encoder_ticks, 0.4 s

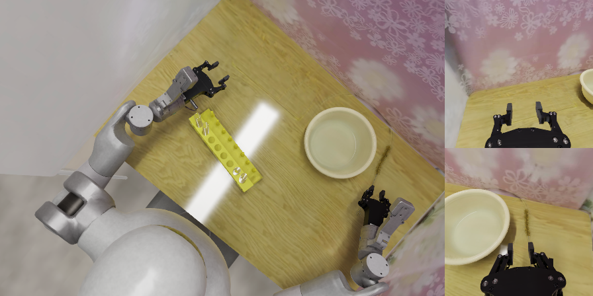R joints -4 12 25 -110 -15 48 50, 477 -353 147, 80 18 -58, 22 -98 1, 26. L joints 19 18 -6 -130 -17 35 -9, 454 216 241, 93 -24 -26, -26 -97 -1, 41. Camera 216 13 1214, 8 7 -99, 62 -79 0
2007,2181,2335,799,1880,2595,2613,26,2264,2255,1985,573,1851,2447,1946,41

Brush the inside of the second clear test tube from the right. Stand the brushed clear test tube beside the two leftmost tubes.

2019,2166,2339,851,1885,2544,2592,25,2349,2303,1974,539,1828,2379,1852,40
